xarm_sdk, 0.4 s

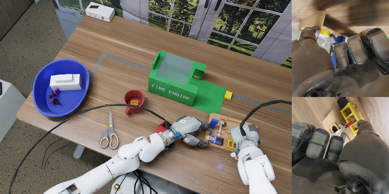R 503 -232 84, 8 -44 -89, -99 -12 -3, 37, tips -59 -138 234, -55 -184 235, -23 -142 136, -2 -144 133, 17 -151 126. L 502 -114 40, 5 -69 -72, 100 2 5, 26, tips -77 145 219, -77 179 219, -45 148 126, -24 150 123, -4 157 116. Camera 111 14 1034, 43 16 -89, 35 -94 0
right.set_servo_cartesian([502.7, -232.3, 84.2, -178.3, -26.8, -83.7])
right.set_gripper_position(331)
right.move_thumb(-58.8, -138.4, 234.2)
right.move_index(-55.0, -184.2, 235.3)
right.move_middle(-23.0, -142.2, 136.1)
right.move_ring(-2.2, -144.1, 132.9)
right.move_little(17.2, -150.5, 125.6)
left.set_servo_cartesian([502.2, -113.9, 40.3, 175.9, 43.6, 88.5])
left.set_gripper_position(231)
left.move_thumb(-77.5, 145.4, 218.5)
left.move_index(-76.8, 179.2, 219.5)
left.move_middle(-44.9, 147.8, 125.6)
left.move_ring(-24.0, 150.4, 123.2)
left.move_little(-4.4, 157.0, 116.0)

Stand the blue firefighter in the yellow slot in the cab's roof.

right.set_gripper_position(354)
right.move_thumb(-58.6, -139.0, 234.1)
right.move_index(-54.8, -183.8, 235.2)
left.set_servo_cartesian([502.9, -120.6, 39.4, 175.5, 43.7, 97.2])
left.set_gripper_position(254)
left.move_thumb(-77.4, 145.6, 218.5)
left.move_index(-76.6, 178.7, 219.3)
left.move_little(-4.5, 157.1, 115.9)
